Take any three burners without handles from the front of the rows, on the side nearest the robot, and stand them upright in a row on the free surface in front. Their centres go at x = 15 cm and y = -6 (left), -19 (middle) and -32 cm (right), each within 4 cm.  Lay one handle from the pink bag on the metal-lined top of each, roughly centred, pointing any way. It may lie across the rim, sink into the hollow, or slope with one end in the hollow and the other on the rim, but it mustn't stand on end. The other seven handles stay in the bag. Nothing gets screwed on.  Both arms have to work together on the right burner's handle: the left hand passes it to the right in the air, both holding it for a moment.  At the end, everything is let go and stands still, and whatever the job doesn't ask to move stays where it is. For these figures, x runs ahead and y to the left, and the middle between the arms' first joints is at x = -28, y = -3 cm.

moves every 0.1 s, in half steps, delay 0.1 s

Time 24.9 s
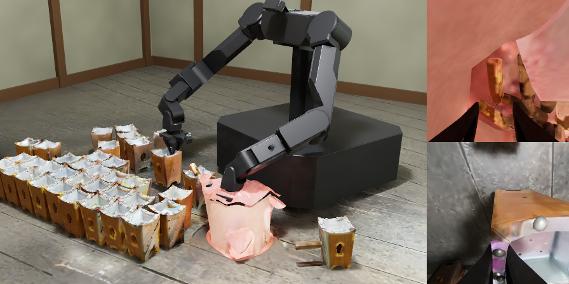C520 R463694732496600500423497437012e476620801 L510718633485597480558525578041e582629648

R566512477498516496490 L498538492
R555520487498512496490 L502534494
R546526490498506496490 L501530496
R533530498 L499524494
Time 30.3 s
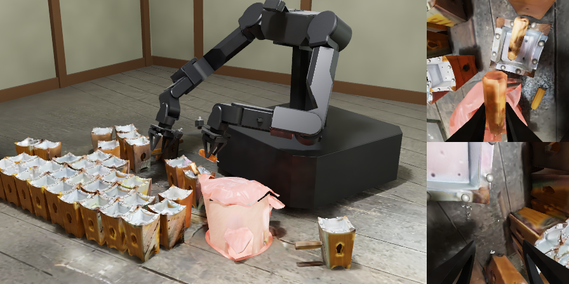C520 R440688733469592476433461437056e474615811 L494675684470595493565526571022e579634654

R454486507499500509500 L467506538504508508490
R447484510499498512500 L457504560506512509490
R454482510499500509500 L469500542504508505490
R459484511500500507500 L472502534503506507490
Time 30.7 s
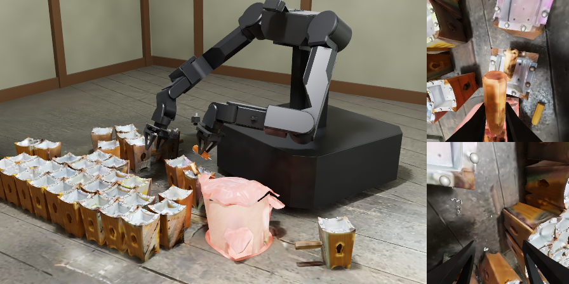C520 R435688734466590474436457436056e473613811 L487674694464593499567527569022e574634657

R456486508499500509500 L465506537503508509490
R447482507498500511500 L458506558506510509490e459494521
R458484508499500509500 L469500542504508505490e467492513
R456484511499500509500 L472502534502508504490
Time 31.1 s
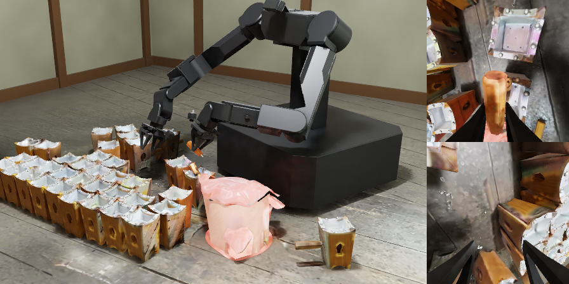C520 R430688734463589473438454436056e471612810 L480675704458591505570529566022e568634661

R454486510499498509500 L465506537504506508490
R445482513499500512500 L456504554506510509490
R454482510499502509500 L471502543504508505490
R453484512499500509500 L469506535501506506490
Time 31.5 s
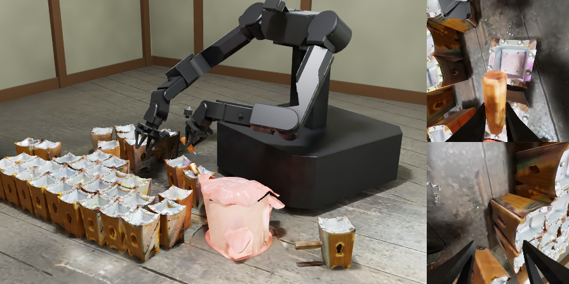C520 R424688735460587471441451435056e470610810 L473674713453588511571530563022e562633665

R446486509498498511500 L465512537503508509490
R447484510498500511500 L470510540504508505490
R446490509498500511500 L472518537502506504490
R446498504499498509500 L470530530503506507490
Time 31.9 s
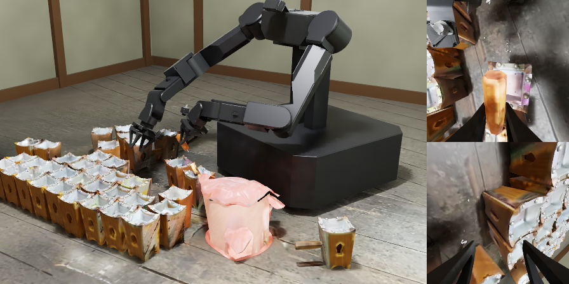C520 R417688735456584467446446435056e469609808 L467675721448584517573533560022e557633670

R448508501500500507500 L483552522
R462510488 L490560510498502499490
R479506488 L497546501
R483500493 L505546493
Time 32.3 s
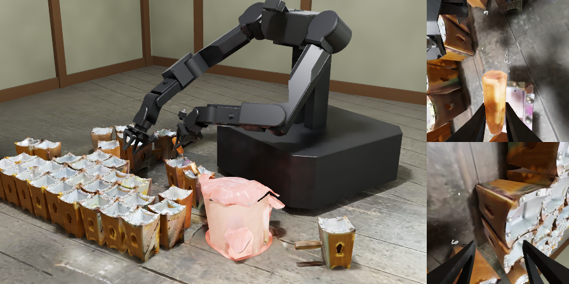C520 R412692735455583467447446435056e469609804 L463684725447582519574534558022e554633674

R477494494 L505540496
R478494493 L508544498
R483494489 L507538500
R488490489 L507528500
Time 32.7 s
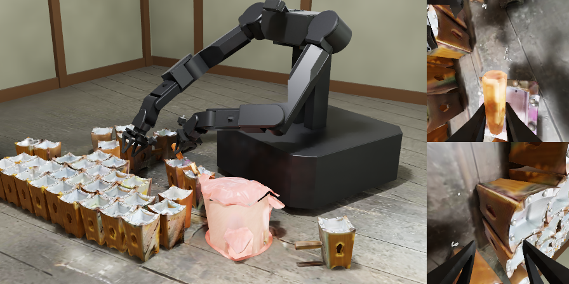C520 R410694735455583468447446435056e469610802 L463689724446582519573535558022e553633675

R486488493 L509526501
R484486491 L509526501
R485488490 L511530502
R486486488 L511530502
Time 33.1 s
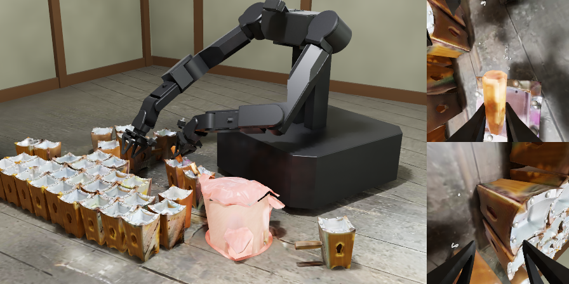C520 R410695736455583468447446435056e469610801 L462691723446582519573535558022e553633675

R486488488 L511530505
R487486491 L512530503
R486486493 L514524505e498500499
R487484491 L514520505e501500498
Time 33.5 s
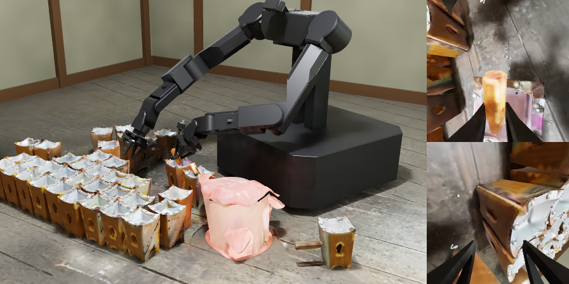C520 R410696735455583468447446435056e469610800 L462693724446582518573535559022e552632676

R487484491 L512514501
R488482489 L507510493
R487482491 L507510493
R490486493 L507510493
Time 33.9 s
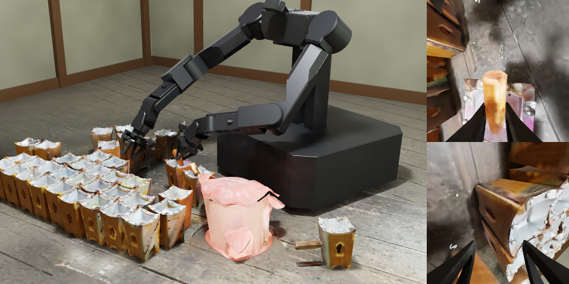C520 R408694734454582467448445435056e469610800 L463694725447583519574534558022e552632676

R497494498 L506508492
L503506492
L503504495
L502504497
L501504498
L501504498
L503502499
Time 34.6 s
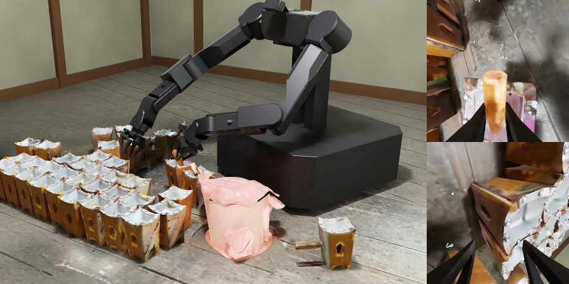C520 R408694734454582467448445435056e468609799 L463695725447583519574534558022e552632676

hold
hold
R494508498 L502502501502500501514
R489516495499500502500 L502502501502500501514
R486522493498502503500 L503502499500500500513
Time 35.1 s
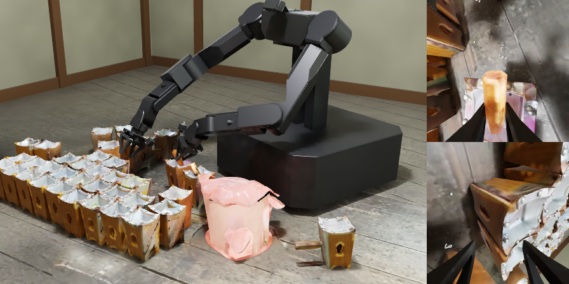C520 R407695734453581466449443435056e469610798 L463695725447582519574534558032e552632676

R487526491 L504502498
R485528494499502502500 L505480493
R482528495498502503500 L507458490
R482524498 L509434484
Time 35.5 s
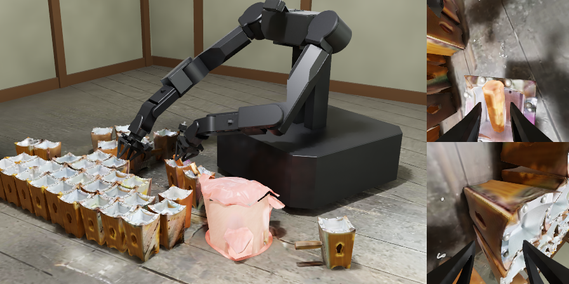C520 R405699730451579463450440437056e469612791 L465693723447583518574534559034e554633674

R484522501 L512424479
R484516501501502503500 L509426477
R487512501 L518448464
R491512503 L530466453
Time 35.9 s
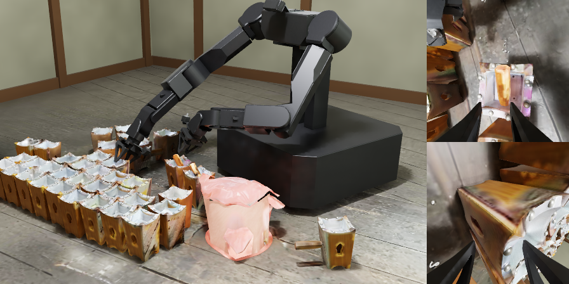C520 R403703730451578463451439438056e470613784 L469682717447583519574534558034e560632666

R489512502500502500500 L538476437
R491504499 L524486458
R496502502502502501472 L526490469
R497500505502502501472 L536492469
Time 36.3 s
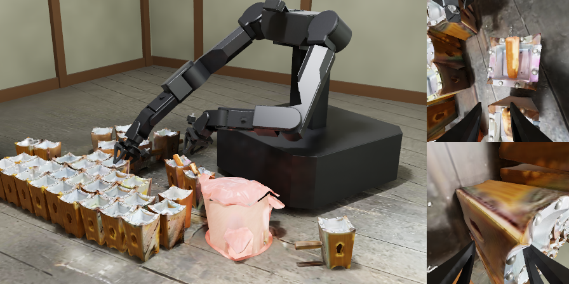C520 R402704729450578462451439438045e471613781 L474680708446583518573535559034e567631658

R498500503500500500483 L548494448
L533500452
R499500504 L530496463
R499500504 L533490469
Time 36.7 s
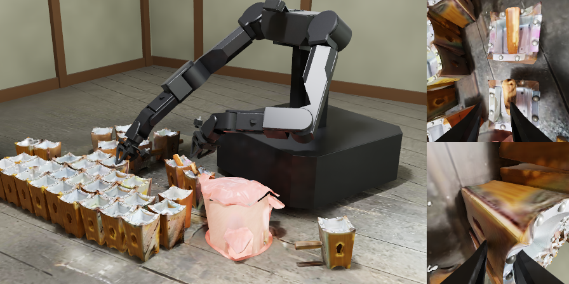C520 R402704729450578463450439438028e471613781 L481680698447583517573535559034e575630651

L545492448
L533500452
R503502507503502499495 L530496460
R506502509504502498495 L534492468
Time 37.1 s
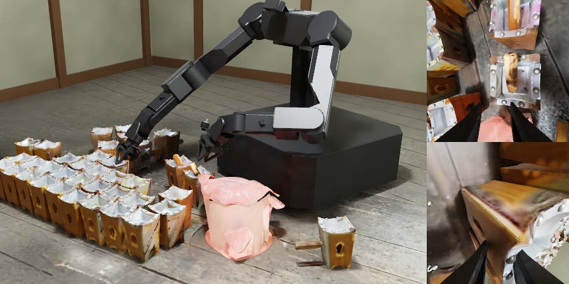C520 R402704729450578463450439438028e471613781 L488680689447583517573535559034e583627646

R510502507503500495500 L547494450
R508500503 L534500453
R512500501502500497491 L530498463
R517500504505500496491 L531492468
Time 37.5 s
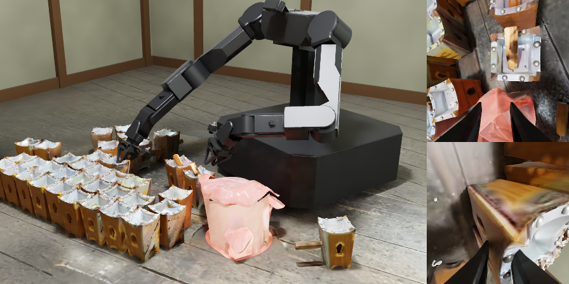C520 R403703731451581466449442436022e470613783 L495680680446583518573535559034e591623640

R519500504505498493493 L546496447
R518500495 L536500452
R518500495501498496492 L532502461499494494500
R523502499505500493492 L534502468500494493500
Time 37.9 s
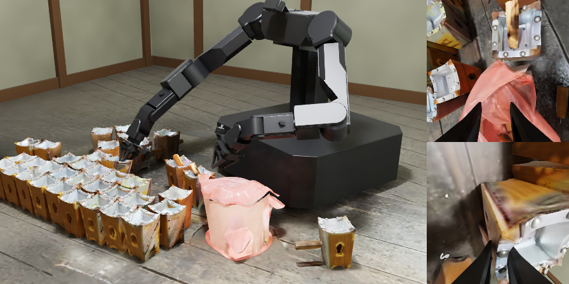C520 R405703733454583470447447434015e470612786 L502680670447583517573534560034e598620636

R525502503505500493494 L546506454498492492500
R517498497 L537506457497492493500e534492492
R521498497502498494489 L534510465498488489500e527500499
R528502505507500490489 L537516467498482482500
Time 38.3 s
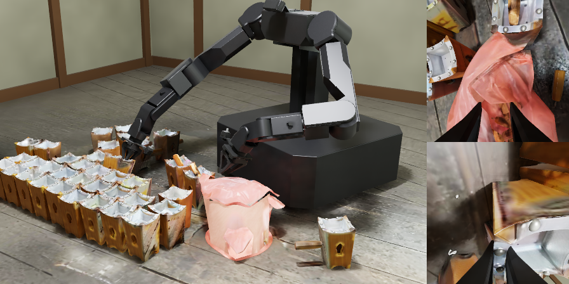C520 R408703735457586474445452432012e469611788 L510682661452587511570531564034e604618635

R522498500505498493490 L529514476497486486500
R522494500505498493490 L531518468496484485500
R527492506508500491490 L534522465495478479500
R529484508510498490490 L535530466494474474500
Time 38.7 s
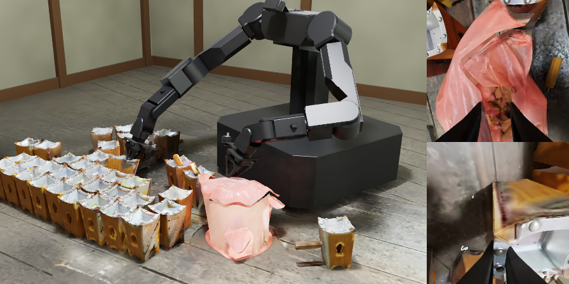C520 R412703738462591481442461428012e469610791 L516685656463593503566524571034e606619635

R530480509511498488490 L535532470494472474500
R529472508511498488490 L529532476494474477500
R525464505511498488490 L525534481497476476500
R519462501508498491490 L516546477499476477500
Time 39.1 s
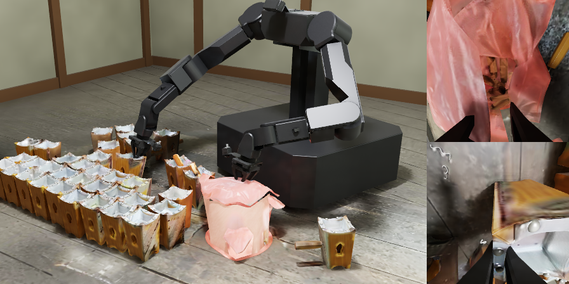C520 R420701744473596493439477424011e467608794 L526692647484598490553518583034e606620637

R512462496506498495490 L508556474498478482500
R508472491502498494490 L504546481499484487500
R505478489499498497490 L495542482500492493500
R501478491501500498490 L485538483
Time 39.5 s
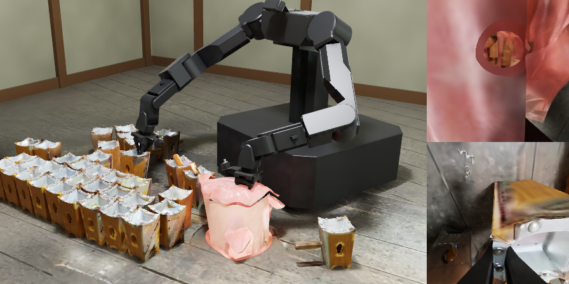C520 R422698745476597497438483423011e467607795 L528700641493599487546515588034e603622638

R503482492 L484538484
R501482491498500499490 L480526484499500497500
R501482491 L475514488
R498484489 L472504495
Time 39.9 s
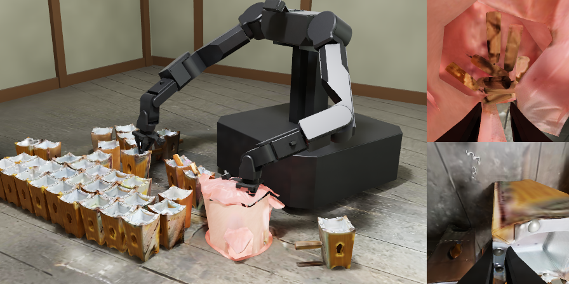C520 R424697747478598500438486422011e466606796 L529707638496599487545513588034e601623639

R496484488496500499490 L475504497
R498484489 L475506497
R498482489498500499490 L473506496
R498482489 L472506498
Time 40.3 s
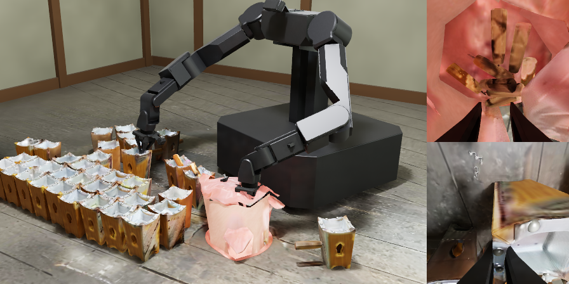C520 R424697747479598501438488422011e466606796 L529709636496599487545513588034e599623639

R496482485 L475506497
R497484486496500499490 L475502497
R496484488 L474498502
R495484487 L475494505
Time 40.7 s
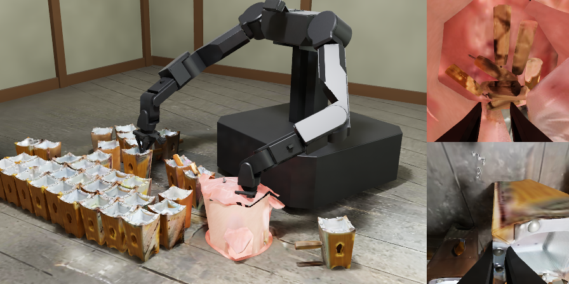C520 R424697747479598502438488422011e466606796 L529711635496599487545513588034e598623639

R495486487 L474492506
R495486487 L474492506
R495488489 L473492508
R497492493 L474492506
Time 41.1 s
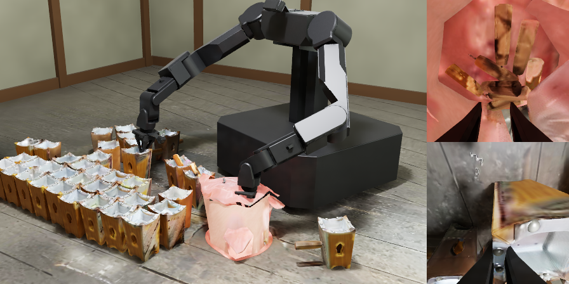C520 R424695746479598500438487422011e466605796 L528711635496599487545513588034e597623639

L478492507
L492498502
hold
hold
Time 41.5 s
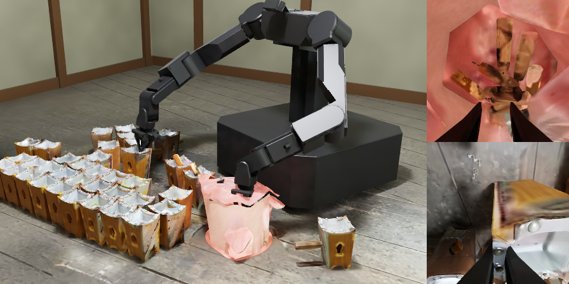C520 R424695745479598500438487422011e466605796 L526710635495599487545514588034e595623640

hold
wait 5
R521502512502506497490 L485506511
R540502523505514496490 L468512522
R561510532503516495490 L450520534
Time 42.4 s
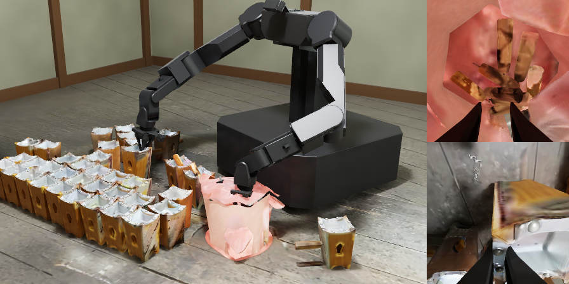C520 R425692746478598502434487426011e467607799 L523711637495599487546514588034e592624641

R582524539504516491490 L444522537
R561520527503510492490 L464516521
R556510521502510494490 L474518514
R561502525503516495490 L478522507
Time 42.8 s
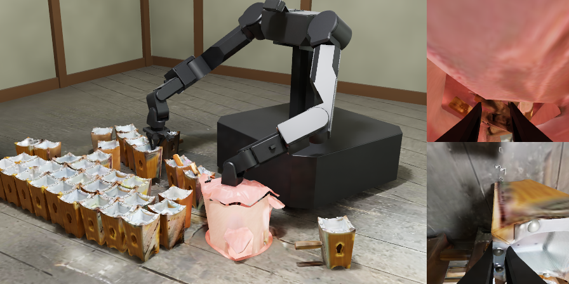C520 R437694753484598508426493433011e473614808 L514715643494599488547514587034e583627646

R551508521501510496490 L483518508
R557522530505510493490 L484522509
R556514531506514495490 L492532497
R550516522502510497490 L500540493
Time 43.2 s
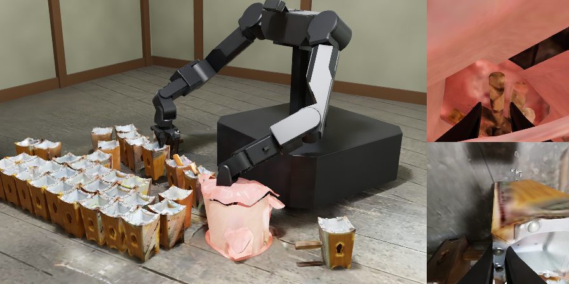C520 R447694757487599511419496442011e478620815 L510720645494599488547514587034e576628649

R548530526502506497490 L503538492
R535532519 L506530492
R524532514 L507524490
R515530513 L506522492
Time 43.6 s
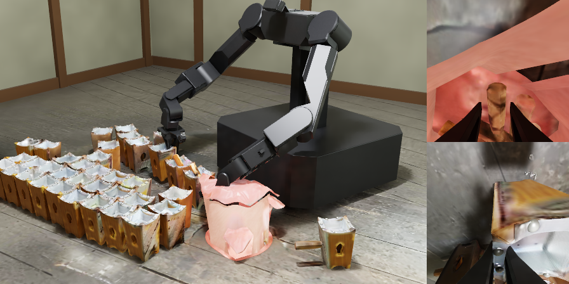C520 R452698759488599511418496444011e481622818 L510725644494599488546514588034e572628652

R517532514 L503522495
R519528515505500496490 L502512497
R519524515505500496490 L502506497
R517520511 L502500494
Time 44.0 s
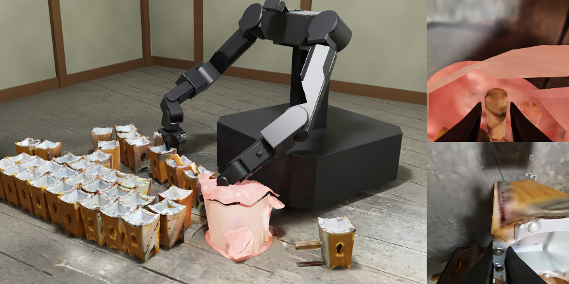C520 R452699760488599510417495444011e482623818 L510728644495599488546514588034e569628653

R517520511505500496490 L502500497
R515518510505500496540 L501500498500500500466
R514518512504498498540 L500500500500500500466
R513516509504498498539 L501500498500500500479
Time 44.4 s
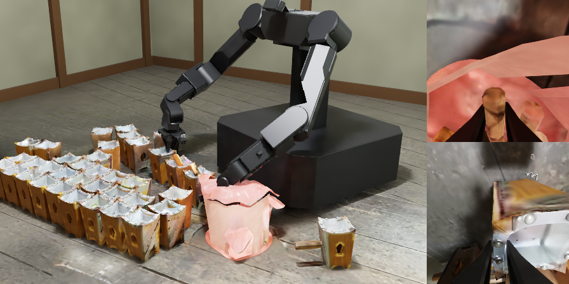C520 R452700760488599510417496444038e482623818 L510728644495599487546514588022e569628653

R512514508506500499519 L501500498500500500479
R505508503501500498505 L501500498500500500479
R504504498
hold
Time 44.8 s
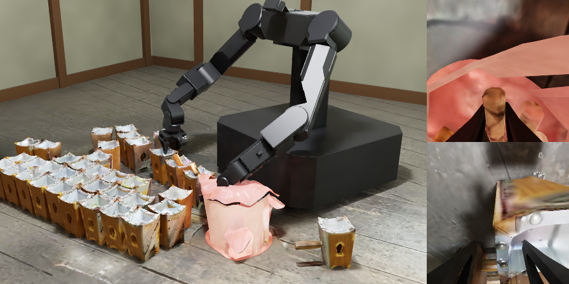C520 R453701761489599511417497444056e482623818 L510728644495599487546514588022e569628653

hold
R501482498 L502482501
R501466498 L503466502
R502438494 L502456508
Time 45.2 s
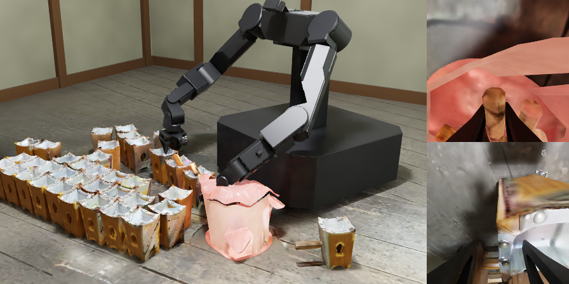C520 R455700761490599514418500443056e482623819 L508725645495599487547514587022e571628652

R493414495 L512456501
R490412490489510498500 L524464507
R493418478482516490500 L530466513
R493440471481518489500e475460515 L539456514
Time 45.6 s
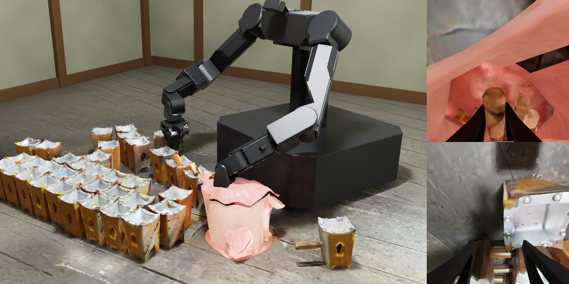C520 R458687760498600509414503449056e481620823 L509715645495599487547514587022e579627647

R489452473481518489500e472456512 L549446514
R485464490491508496500 L539462510e567508487
R492478487491508496500 L536460515e562508491
R500480478487510491500 L538450519
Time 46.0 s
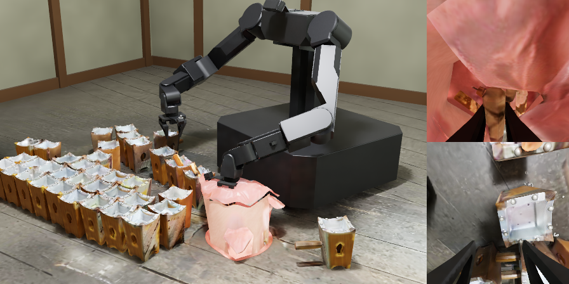C520 R457682757506600501410505457056e479615824 L515706646495599486546514588022e589627644

R497478479485512490500e485474504 L544436520
R493482488491510496500e482470505 L534460506
R487480498497508498500 L512460518
R493478488490510493500 L500452532
